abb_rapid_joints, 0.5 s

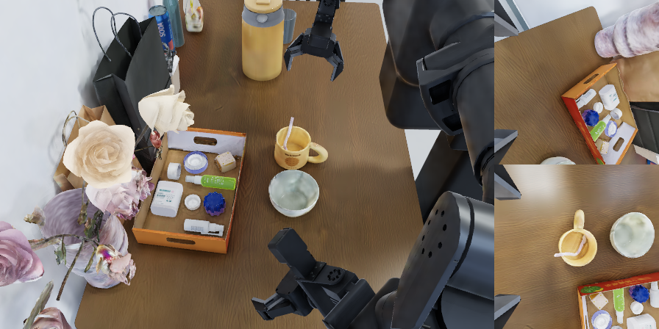R joints -64 -75 93 -158 -71 69 -16, 181 -172 205, 14 26 -95, 98 -19 10, 107. L joints 38 106 -40 -117 62 -31 11, 263 359 151, 58 -40 -71, -57 -82 0, 106. Camera 275 698 950, 5 -61 -79, -100 -7 -1
T_ROB_R: MoveAbsJ [-64.0,-74.9,92.7,-158.0,-70.5,69.1,-16.1], vmax, fine, tool0;
T_ROB_R: g_MoveTo 106.5;
T_ROB_L: MoveAbsJ [37.6,106.5,-40.3,-116.6,62.0,-30.6,11.5], vmax, fine, tool0;
T_ROB_L: g_MoveTo 105.8;

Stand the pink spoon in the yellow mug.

Stop;
